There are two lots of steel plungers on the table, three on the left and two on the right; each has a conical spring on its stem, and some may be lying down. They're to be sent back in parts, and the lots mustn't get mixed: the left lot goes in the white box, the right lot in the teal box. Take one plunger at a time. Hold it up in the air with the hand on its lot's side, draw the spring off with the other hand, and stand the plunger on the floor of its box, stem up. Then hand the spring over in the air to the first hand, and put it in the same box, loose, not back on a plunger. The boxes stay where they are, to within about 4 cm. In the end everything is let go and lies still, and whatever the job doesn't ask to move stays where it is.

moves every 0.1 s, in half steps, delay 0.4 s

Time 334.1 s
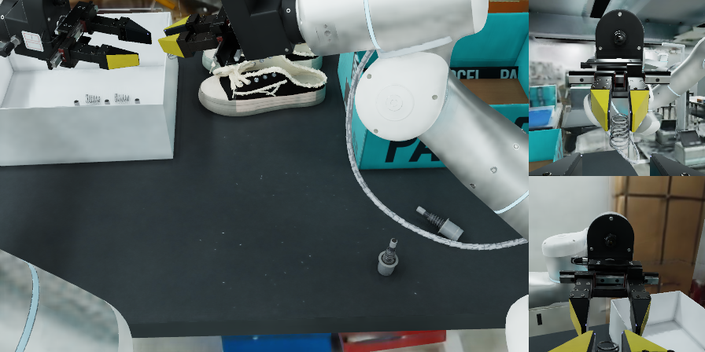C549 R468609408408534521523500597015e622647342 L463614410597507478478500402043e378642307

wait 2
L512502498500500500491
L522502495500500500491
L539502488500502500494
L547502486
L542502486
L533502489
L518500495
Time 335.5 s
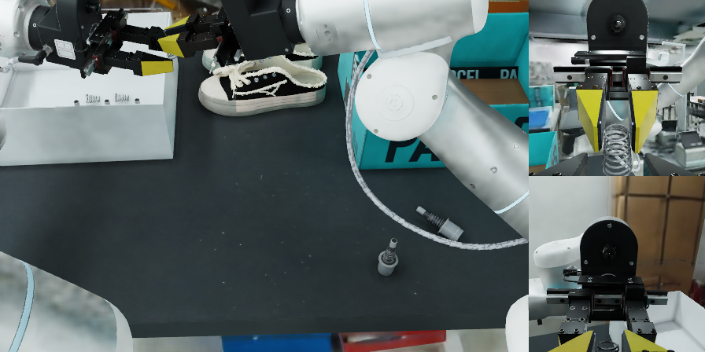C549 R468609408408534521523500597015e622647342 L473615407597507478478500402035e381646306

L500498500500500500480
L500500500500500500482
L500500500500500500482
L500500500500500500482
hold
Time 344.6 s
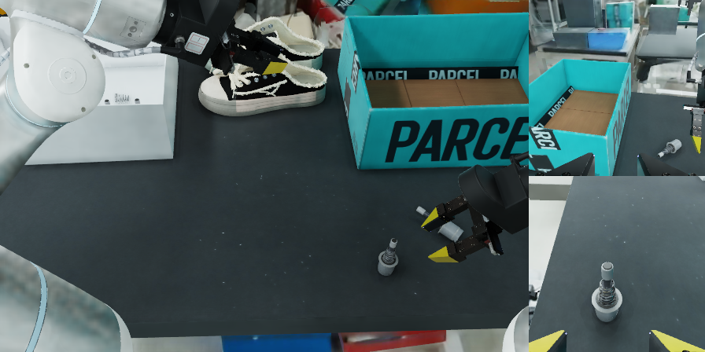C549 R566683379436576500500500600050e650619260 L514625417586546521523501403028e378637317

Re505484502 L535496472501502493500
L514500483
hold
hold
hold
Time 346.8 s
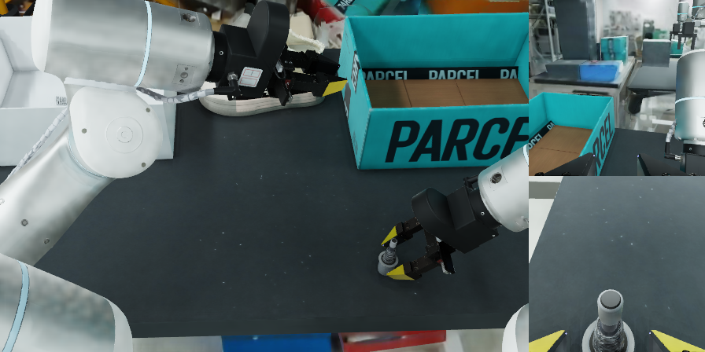C549 R552695378436577500500500600037e648627265 L528624407591535521523500403028e386649315

R500498500500500500470
R500484500
R500468500
R501440502
R502418504
R500392509503498501490
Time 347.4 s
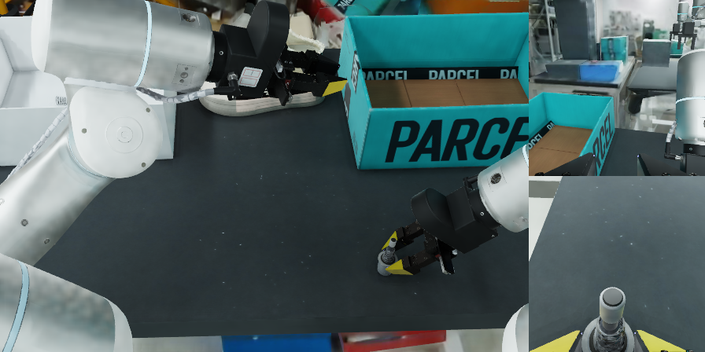C549 R551694378436576500500501600031e649626265 L528624407591535521523500403028e386649315

R498378513
R489376533504494507490
R478376548505490513490
R469394569503486519490
R466404584503484521490
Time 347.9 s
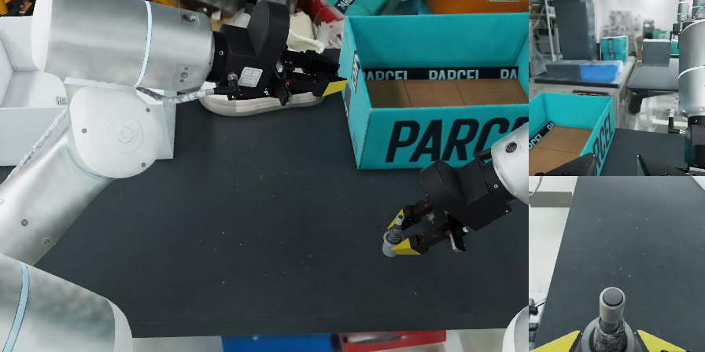C549 R551673378434575499500502600031e652620269 L529624407591535521523500403028e386649315

R460416594501484522490
R458424598500484525490
R461438587498486522490
R469448576497488520490
R478462555499492514490
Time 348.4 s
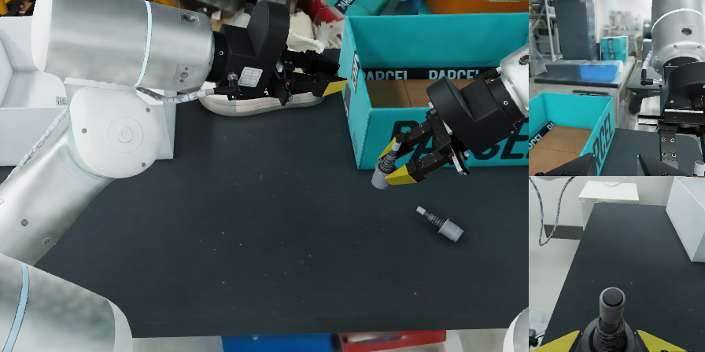C549 R543647392423563490488501599031e655618289 L529624407591535521523500403028e386649315

R486474542499496507490
R495488521
R499494512
R500498504
R502498504
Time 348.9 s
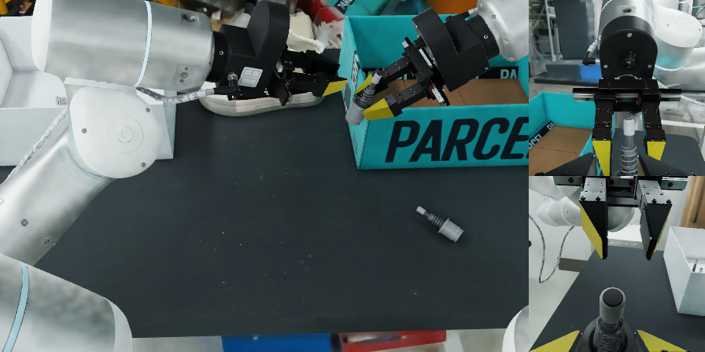C549 R535635407416550481478501597031e652622311 L529624407591535521523500403028e386649315

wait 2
L513504502
L525508505
L542516507
L550522509
L543520508
L533516507
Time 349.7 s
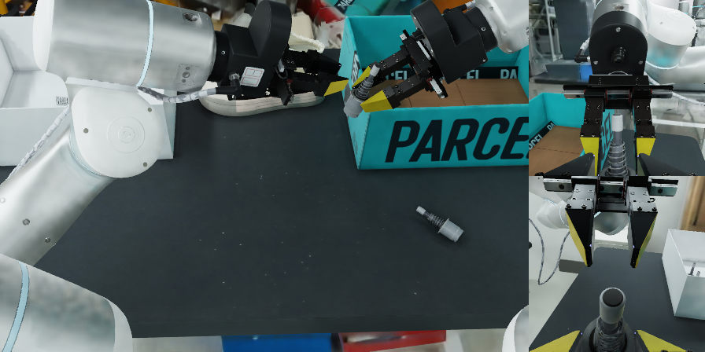C549 R535635408416550481478500597031e652622313 L531624407591535522523501403028e387650317

L517510507
L506508503
L499506503
L501504502
L501504502
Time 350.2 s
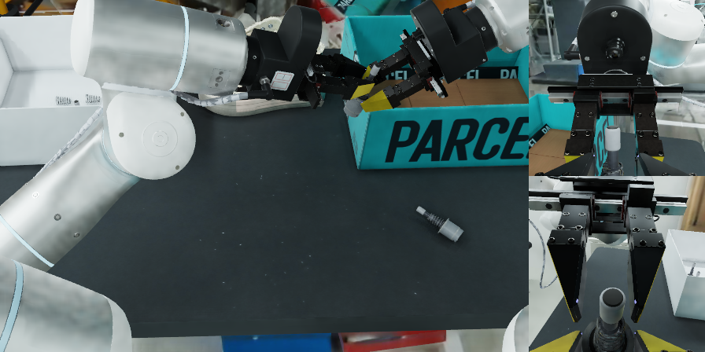C549 R535634409416550481478500597031e652622313 L539626409591535521523500403028e391652323

L501504502
L499504503
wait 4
L500500500500500500495
L500500500500500500495
L500498500500500500494
L500498500500500500494
L500496500500500500494
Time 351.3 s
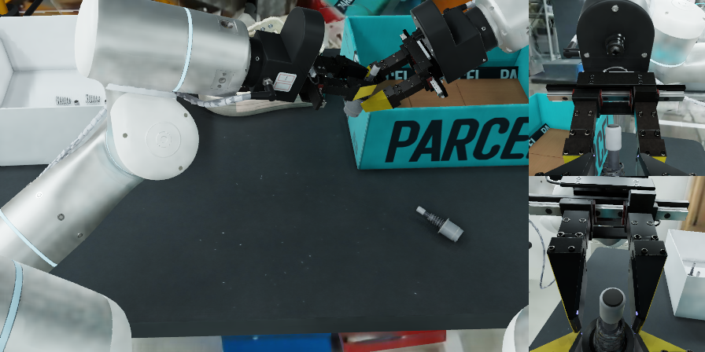C549 R535634409416550481478500597031e652622313 L539627409591535521523500403026e391652323

L500492500500500500494
L503490501500500500494
L504488500502500499494
L504486500502500499495
L504484500500500500495
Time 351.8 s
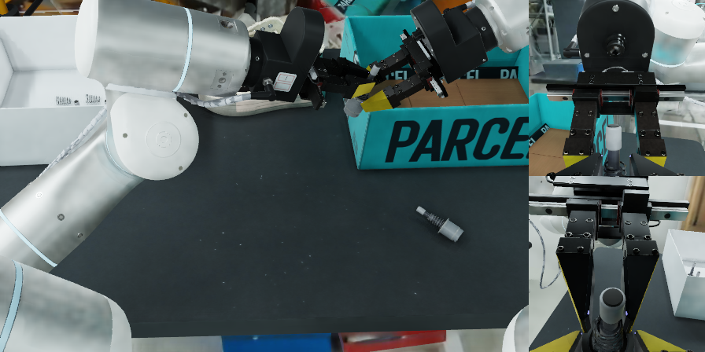C549 R535634408416550480477500597031e652622313 L539627409591535521523500403016e392652323

L507478501500500500507
L507472501
L512462501
L514450501
L516446500
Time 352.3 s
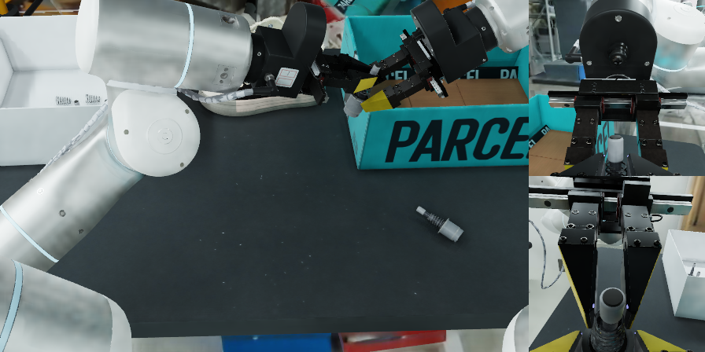C549 R535634409416550481477500597031e652622313 L540625410591534522524499403015e392651326

L516452500
L506462499
L496470497
L478476494
L467474489
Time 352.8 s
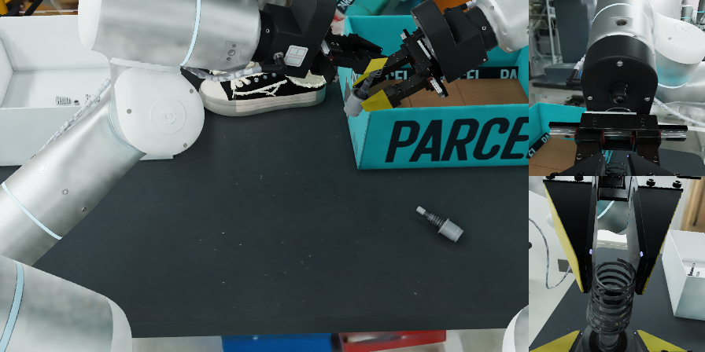C549 R535634409416550481478500597031e652622313 L543616410591534522524498403015e392648331

L467480490
L474484494
L487492493
L494494497
L500496496
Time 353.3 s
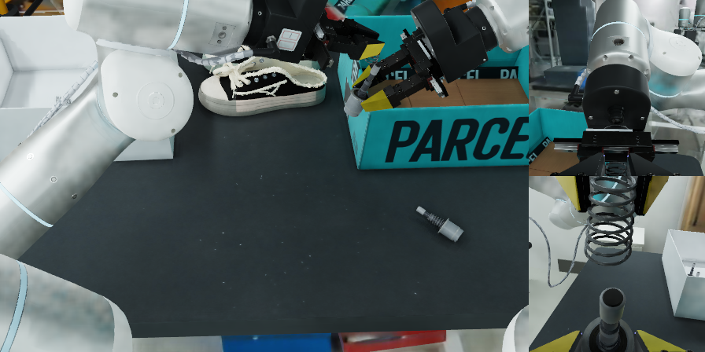C549 R535634409416550481478500597031e652622313 L538610409591534522523499403015e390646331

hold
hold
hold
hold
hold
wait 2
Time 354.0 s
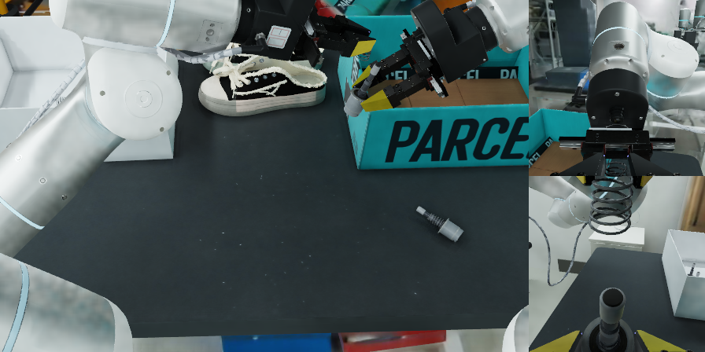C549 R535634409416550481478500597031e652621314 L537610409591534522523500403015e389646330

R508504514501496497490
R517506527502494495490
R532510555503490489490
R545514575504484486490
R558516603506482481490
R565520620508480477490
R569524627510480476490
R569528627508482477490
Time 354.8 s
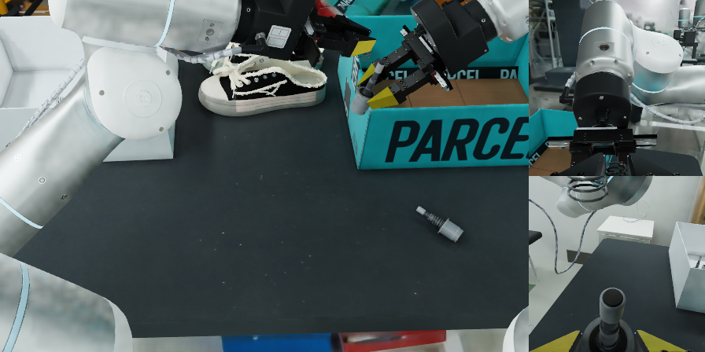C549 R540637415422556473467499595031e650615324 L537609408591534522523500403015e389645330

R563552616507484480490
R556572604509486484490
R540602569505492488490
R528620544501496490490
R514632517
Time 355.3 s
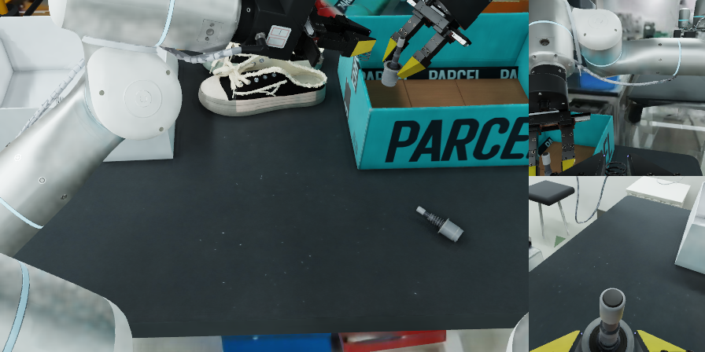C549 R556645442440572465448499585031e642599348 L537609408591534522523500403015e389645330

R506634506
R503622496
R504608495
R503578496
R501558497
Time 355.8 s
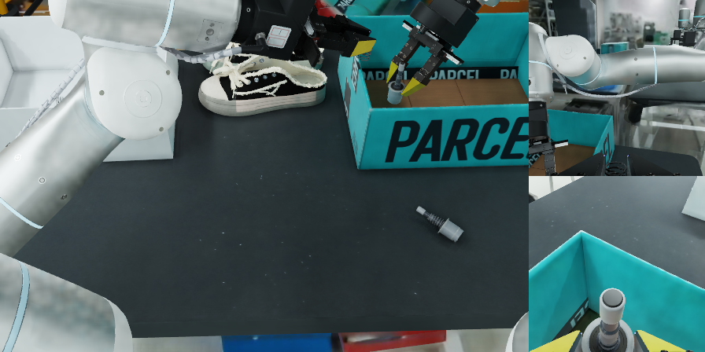C549 R561674453447577465443499582031e633601358 L537609408591534522523500403015e389645330

R500538500
R500528500
R501514502
R498506501
hold
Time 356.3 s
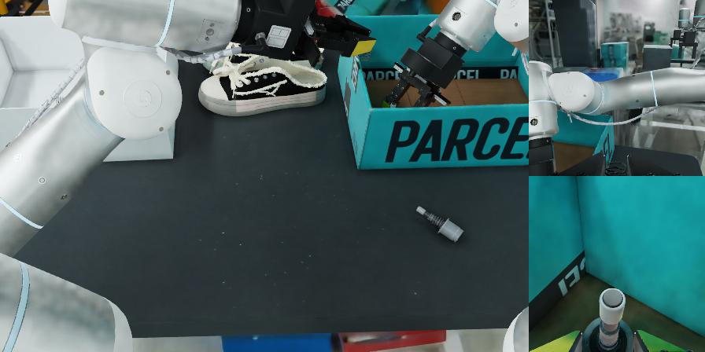C549 R562692452447577464443500582031e630610359 L537609408591534522523500403015e389645330

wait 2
R500502500500500500514
R500502500500500500514
R500500500500500500512
R501500502
hold
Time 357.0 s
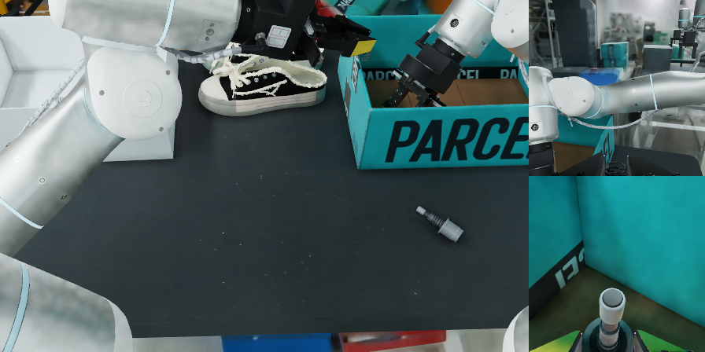C549 R562694452447577464443500582032e629611359 L537609408591534522523500403015e389645330

hold
hold
R500484500
R500468500
R500436500
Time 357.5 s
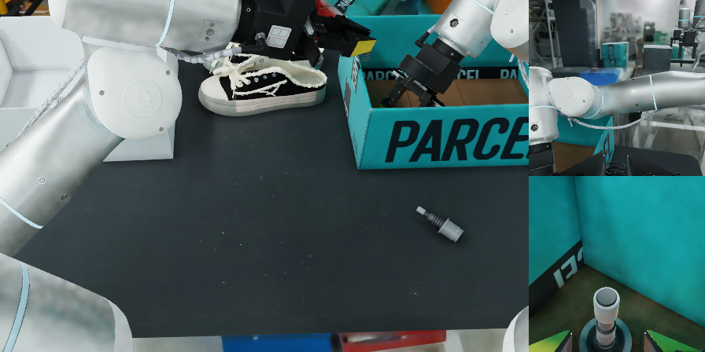C549 R562694453447577464443500582043e630610359 L537609408591534522523500403015e389645330

R500414500
R499386503
R497372504
R496364500500502504500
R494364494499502507500
R491370475494508515500
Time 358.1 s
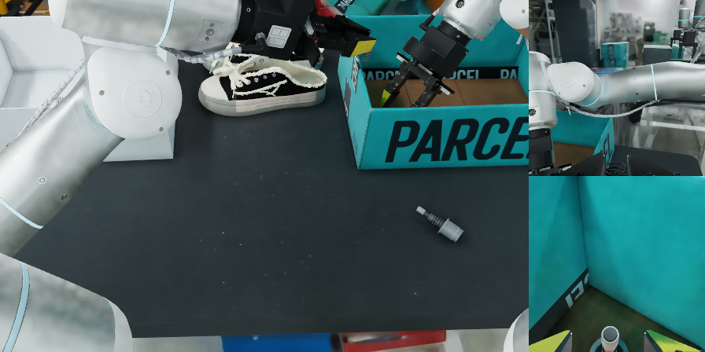C549 R562679452448577463444501583043e632604358 L537609408591534522523500403015e389645330

R484374458489512522500
R483390434484516534500
R478398421481520540500
R475416404481522544500
R471420395481522549500
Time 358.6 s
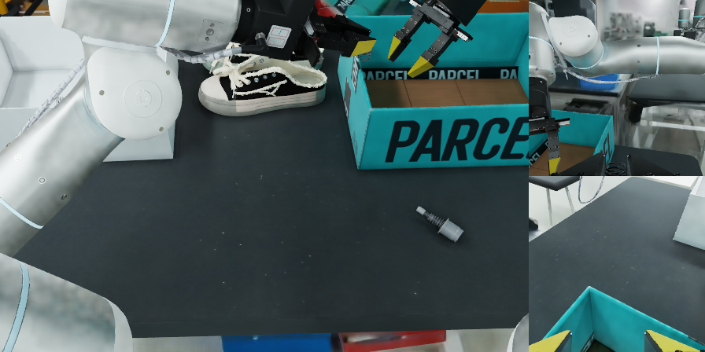C549 R559647447439569462448501586043e638600352 L537609408591534522523500403015e389645330

R469426387483520552500
R467428388486522553500e498644358
R458442402491516541500e483622380
R452454415495510532500
R453470443498504517500
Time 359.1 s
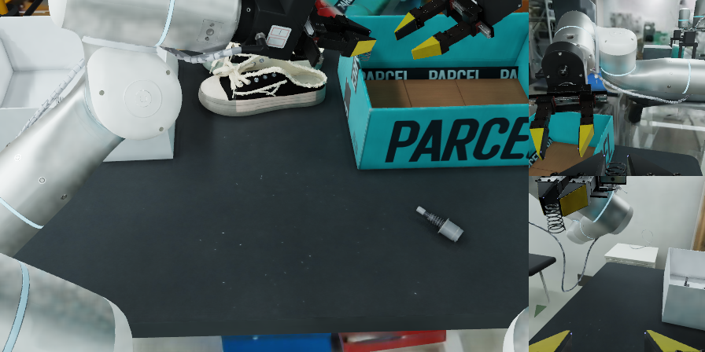C549 R552623426410531469468501595043e645620331 L537609408591534522523500403015e389645330

R462488464499500507500
R480496484
R492498493
hold
hold
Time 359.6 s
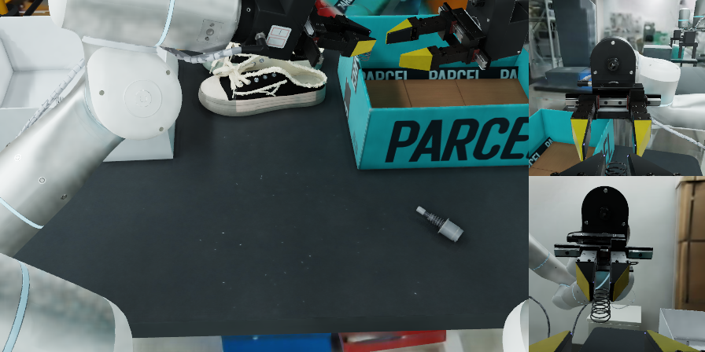C549 R543614411403507478477500597043e643641310 L537609408591534522523500403015e389645330

hold
R489500497500500500491
R477500495500500500491
R461502487500500500494
R450502484
R456500483
R467500486
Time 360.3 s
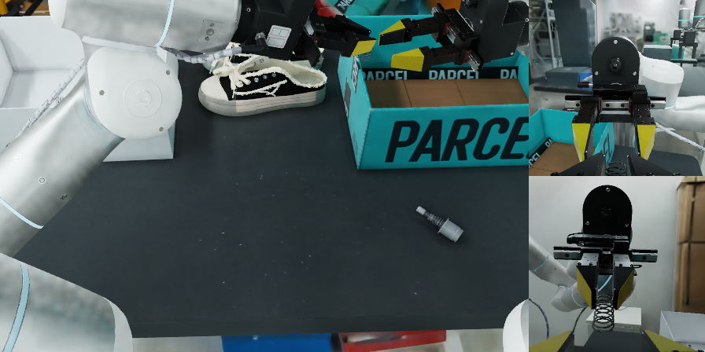C549 R540614410403507478478500597036e642642310 L537609408591534522523500403015e389645330

R483500493
R494500497
hold
hold
hold
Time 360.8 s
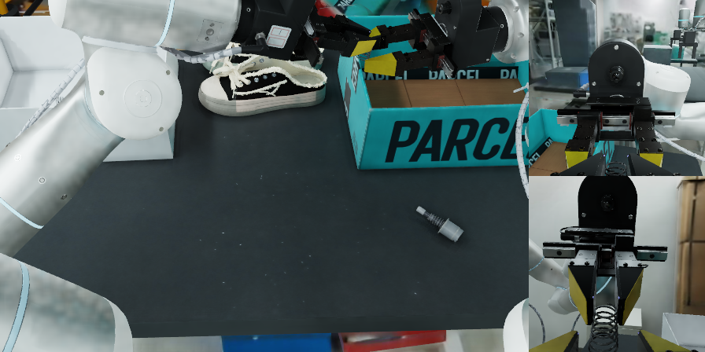C549 R532615408403507478478500597035e640645310 L537609408591534522523500403015e389645330

R498498501500500500465
R498498501500500500465
R500498500500500500480
R500500500500500500483
R500500500500500500483
R500500500500500500483
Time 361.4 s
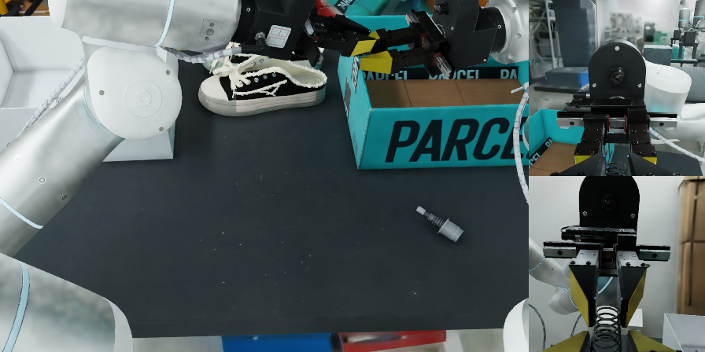C549 R531615408403507478478500597018e640645310 L537609409591534522523500403015e389645330

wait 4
L500502500500502500514
L500502500500502500509
hold
L497500504
L497500504
hold
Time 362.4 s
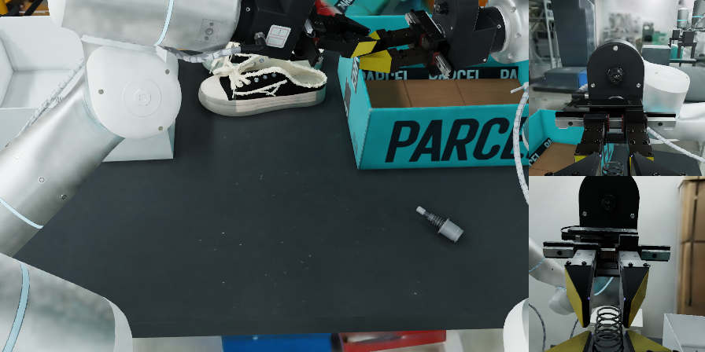C549 R531615408403507478478500597018e640645310 L537609408592534521522500403025e389645330

R516498505
R533498510
R555508534503502489490
R570516553505504479490
R574528587508508464490
R570542608510510451490
R565544615510510447490
